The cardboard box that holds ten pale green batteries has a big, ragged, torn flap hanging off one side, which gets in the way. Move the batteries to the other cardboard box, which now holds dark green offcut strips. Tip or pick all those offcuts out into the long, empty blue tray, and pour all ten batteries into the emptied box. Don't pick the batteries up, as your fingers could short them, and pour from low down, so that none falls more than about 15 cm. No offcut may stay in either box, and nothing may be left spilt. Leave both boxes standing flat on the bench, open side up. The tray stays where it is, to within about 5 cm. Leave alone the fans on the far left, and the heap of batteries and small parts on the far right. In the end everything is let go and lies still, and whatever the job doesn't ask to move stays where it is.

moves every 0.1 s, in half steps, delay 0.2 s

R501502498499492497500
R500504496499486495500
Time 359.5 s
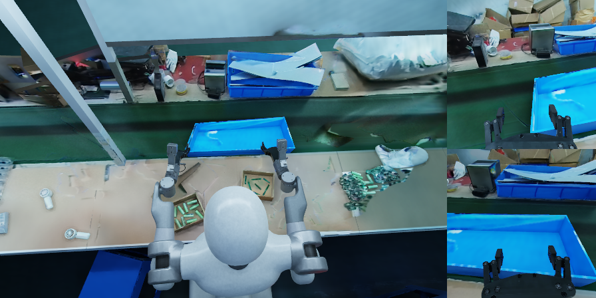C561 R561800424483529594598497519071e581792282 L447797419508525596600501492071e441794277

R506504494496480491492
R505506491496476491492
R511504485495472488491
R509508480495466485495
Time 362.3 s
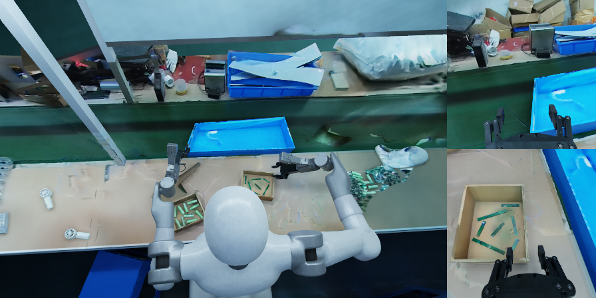C561 R564810388429569513508489599039e627756300 L447797419508525596600501492071e441794277

hold
hold
hold
hold
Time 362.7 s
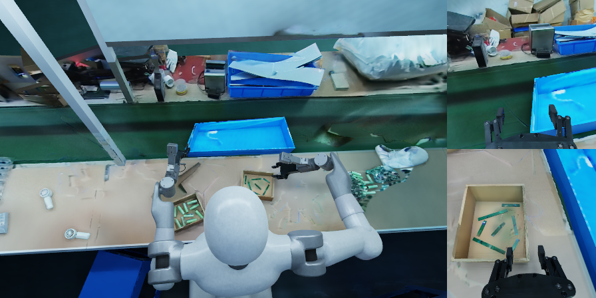C561 R564810388429569513508489599039e627756301 L447797419508525596600501492071e441794277

hold
R489518507
R480536514500502500500
R463544513500502500491
R456544509500500500491e484514521
R468528504499500502493e493500517
R478520501498500499489
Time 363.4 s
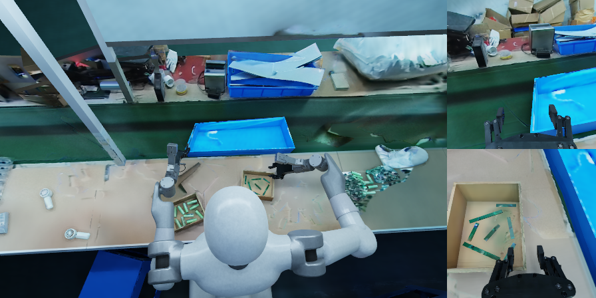C561 R560816390430570514509489599037e624759303 L447797419508525596600501492071e441794277

R479520504500500500490
R483514502500500500472
R493506500500500500477
R497500501500500500488
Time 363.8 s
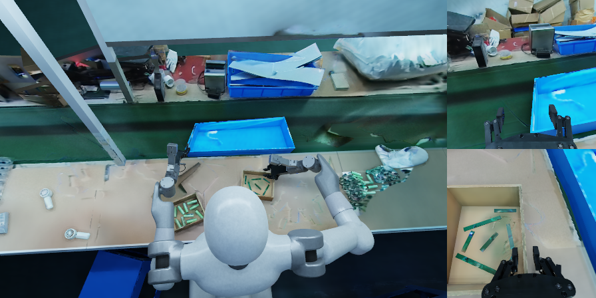C561 R554822391429569514509489599018e623760305 L447797419508525596600501492071e441794277

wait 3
R498498499
R500496500
R500484500
R500474500
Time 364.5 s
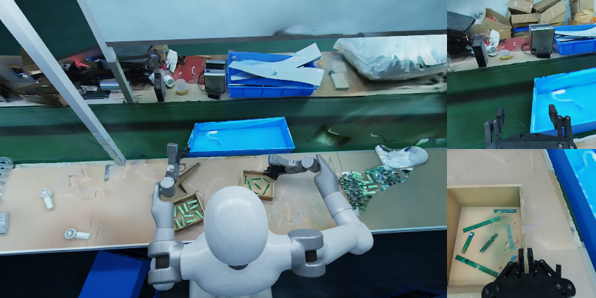C561 R554822391429569514509489599005e622760306 L447797419508525596600501492071e441794277

R502458501e516472504
R502448501e519466504
R505466503
R500488500
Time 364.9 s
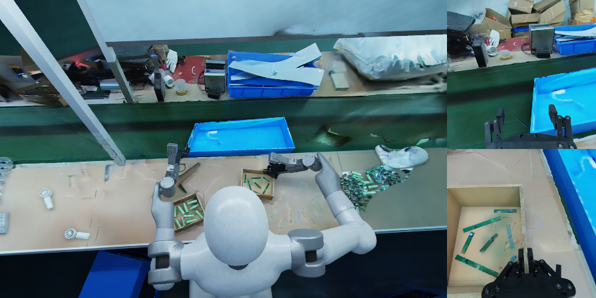C561 R553816391429569514510490599005e624758306 L447797419508525596600501492071e441794277

hold
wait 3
R500492512503500499496
R500484523508500498496
R497474537513500498496
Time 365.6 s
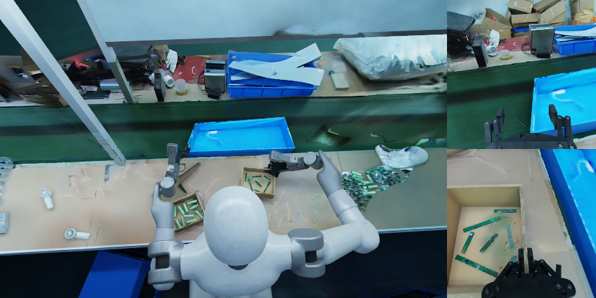C561 R553813391429569514509489599005e625755306 L447797419508525596600501492071e441794277

R496470544514500496496
R493462556518502497496
R494460563521502496496
R493458565521502496496
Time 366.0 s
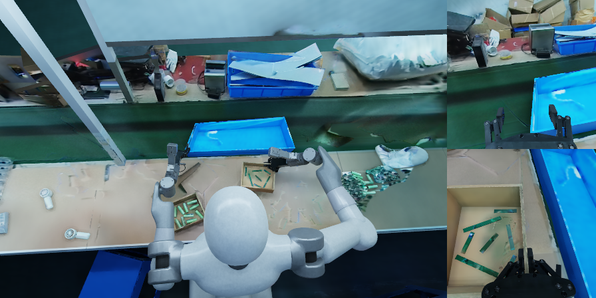C561 R553808398431570520509481598005e624755309 L447797419508525596600501492071e441794277

R490458566521502496496
R490460566523500497496e488492530
R490462566523500497496e488492530
R493464565522502494496
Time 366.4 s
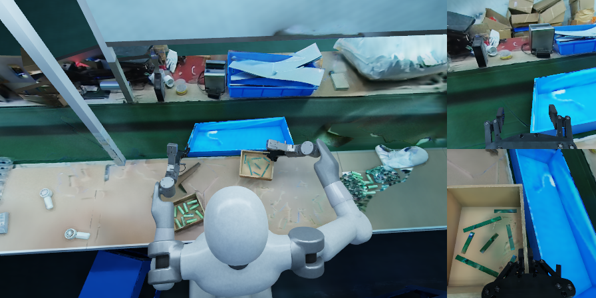C561 R552801411434568531509466594005e621755314 L447797419508525596600501492071e441794277

R488464565522502494496
R489464567524502495496
R489464567524502495496
R489468567525502493496
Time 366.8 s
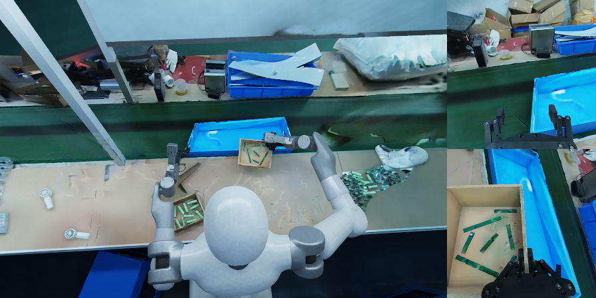C561 R550794425437565543508451587005e618754320 L447797419508525596600501492071e441794277

R489468567526502494496
R487472566526502494496
R489474567525502493496
R486476568527502493496
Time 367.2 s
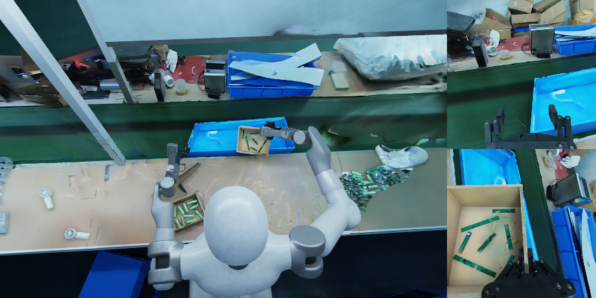C561 R549787439441559555507435576005e613754325 L447797419508525596600501492071e441794277

R487476571530502492496
R488482569530502492496
R490484570530504492496
R490492570531504490496
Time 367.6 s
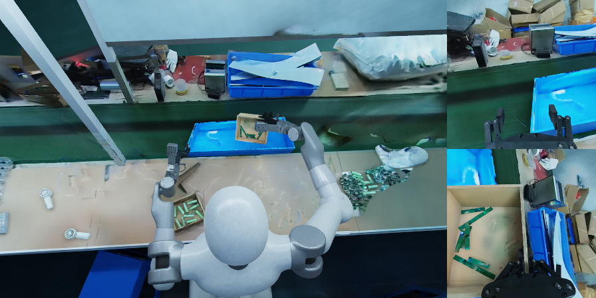C561 R547783453445549568504421561005e607754331 L447797419508525596600501492071e441794277

R487496571534504489496
R488500553534502489496
R487502534534498489496
R487506502535496488496
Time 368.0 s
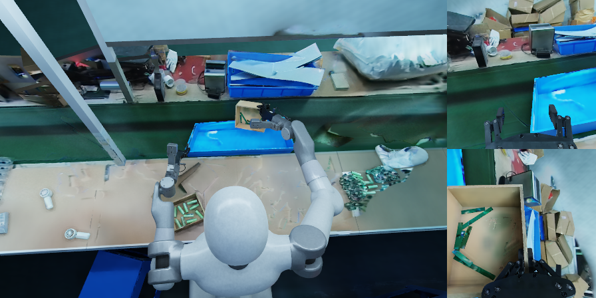C561 R545781467451535580499408539005e600755336 L447797419508525596600501492071e441794277

R484506475534494489496
R484512459534492489496
R488514461534492489496
R487514458534492489496
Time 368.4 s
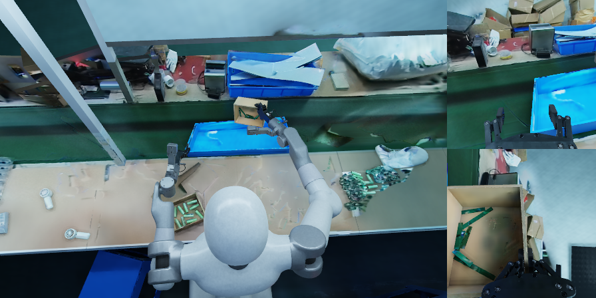C561 R542780467450516585490401513005e599758335 L447797419508525596600501492071e441794277

R489514459533492491496
R489514459533492491496
R493512459533494491496
R495510460533494491496
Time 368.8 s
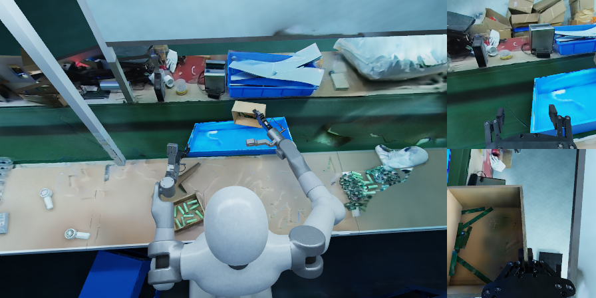C561 R539781459446497584483402486005e601762330 L447797419508525596600501492071e441794277

R495508460534494492496
R495506460534494492496
R494506462533492494496
R499506478518496497496
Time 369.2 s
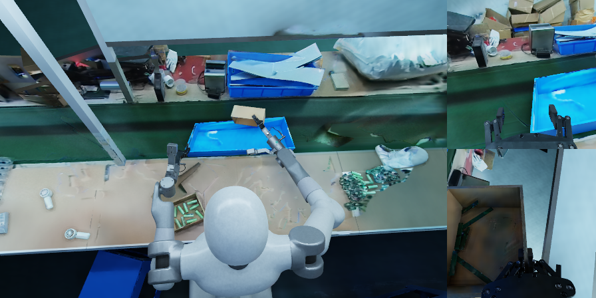C561 R538781450441479578479411460005e601765328 L447797419508525596600501492071e441794277

R498506483515498497496
R499498478523496497496
R498504480521496496496
R499502490511498497496
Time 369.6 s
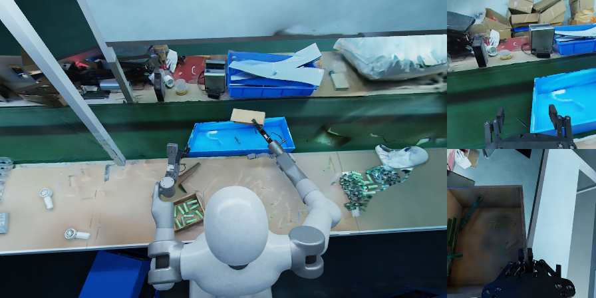C561 R537781445438467571478420444005e598767328 L447797419508525596600501492071e441794277

R500498493510498499496
R501494487514496499496
R499498486515496497496
R498498487515498497496
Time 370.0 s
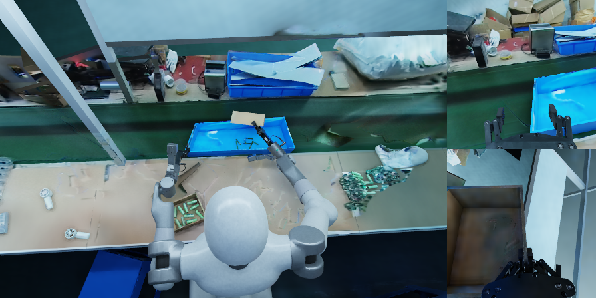C561 R537781442436461566478427435005e595768329 L447797419508525596600501492071e441794277

R499498490513498498496
R498498496507498500496
hold
hold
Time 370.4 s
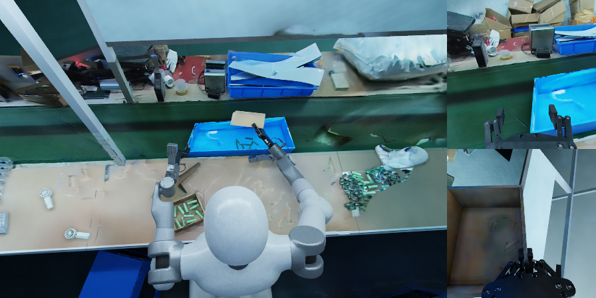C561 R537780439434456560479434428005e591768331 L447797419508525596600501492071e441794277

hold
hold
R501500498490500501496
R502500497482498503496
R505498491474498506496
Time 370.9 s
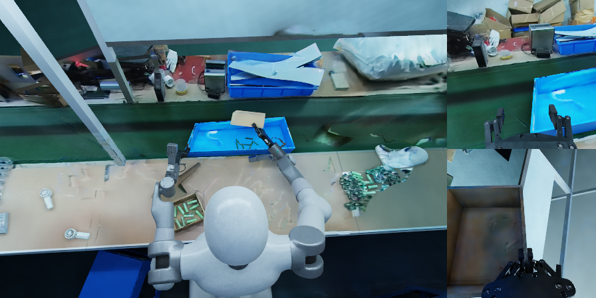C561 R537780439434456561479433429005e591768331 L447797419508525596600501492071e441794277

R505498491468498507496
R505494487466496508496
R504494489463496509496
R503490486463496509496
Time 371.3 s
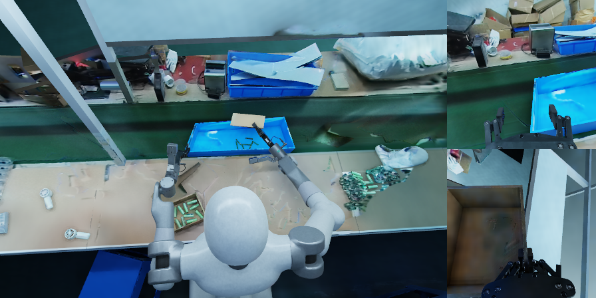C561 R538780439435467568483419444005e602766325 L447797419508525596600501492071e441794277

R503492483463498509496
R505492482464498507496
R504494481464498507496
R505494482464498507496
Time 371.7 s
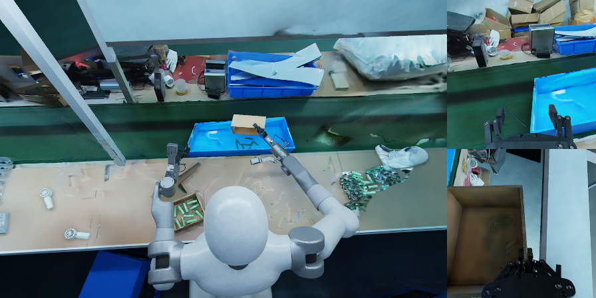C561 R538779437435483574489406469005e613762319 L447797419508525596600501492071e441794277

R503496479464498507496
R507498476462498506496
R506500473462498506496
R509502473464500507496
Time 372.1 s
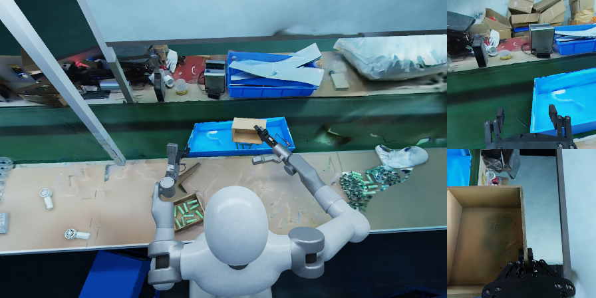C561 R539779433435501576494400497005e619757314 L447797419508525596600501492071e441794277

R508506470462500506496
R512512468462500506496
R512512468463500504496
R513518466463500504496
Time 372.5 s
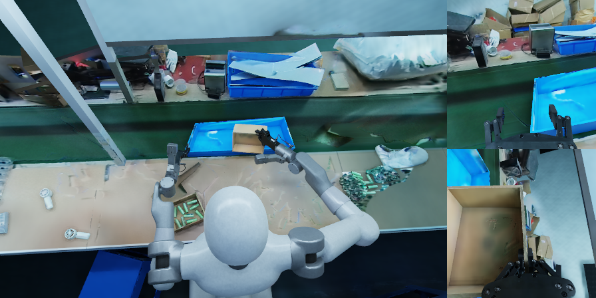C561 R541781427434520573499403526005e624752311 L447797419508525596600501492071e441794277

R512518463463500504496
R516524461463500504496
R516528461463500504496e508494486
R517536459463500504496e507496488
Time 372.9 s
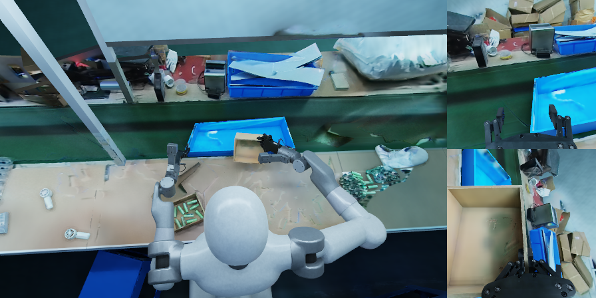C561 R543786420433537564503415553005e628748308 L447797419508525596600501492071e441794277

R516540456462500506496
R520546454461502503496
R521550455461502500496
R520554454460502502496
